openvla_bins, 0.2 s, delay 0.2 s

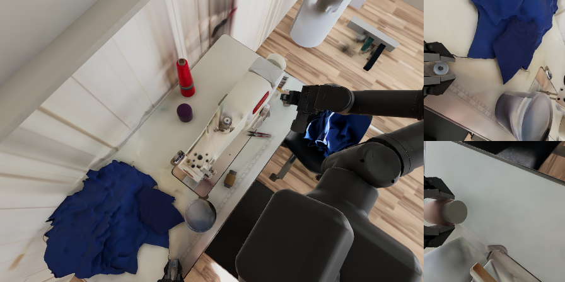R 330 -188 993, -15 -21 97, -97 -15 -18, 40. L -138 452 826, -6 -45 89, 100 -8 2, 20. Camera 951, 0 -26 -97

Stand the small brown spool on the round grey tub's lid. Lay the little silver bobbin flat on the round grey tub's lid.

127 141 110 128 129 123 69 130 122 117 126 131 132 16
